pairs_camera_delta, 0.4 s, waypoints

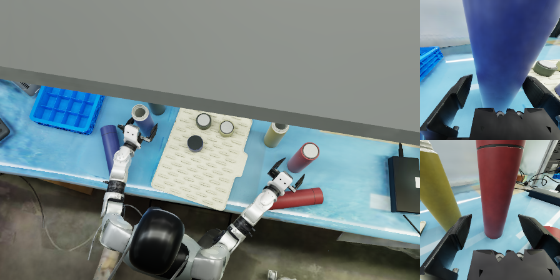R 300 100 1255, 66 -66 37, 74 64 -20, 84. L -244 -72 1324, 41 -81 43, 91 39 -12, 84. Camera 1328, 0 -29 -96

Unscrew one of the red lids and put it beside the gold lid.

R: position x=+31 y=-26 z=+26 rotation rx=-0.3 ry=-0.7 rz=+0.7 grip=-9 | L: position x=+0 y=+1 z=+1 rotation rx=-0.4 ry=+0.0 rz=+0.0 grip=+1
